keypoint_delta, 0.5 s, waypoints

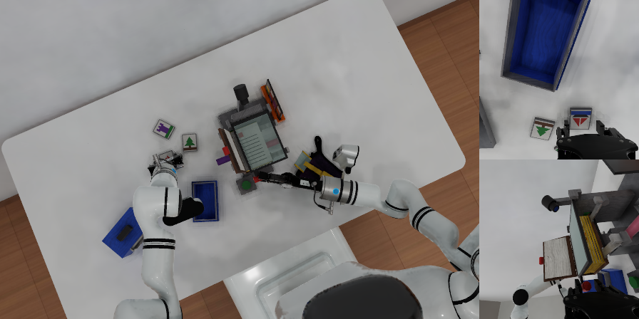R 66 951 68, -98 3 17, 2 100 -5, 30. L -192 1061 121, -15 92 35, -93 -1 -37, 52. Camera 1087, 1 99 12, 100 -1 0

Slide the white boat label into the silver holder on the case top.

R493433533495529463501505449 L501510504497501499505500502
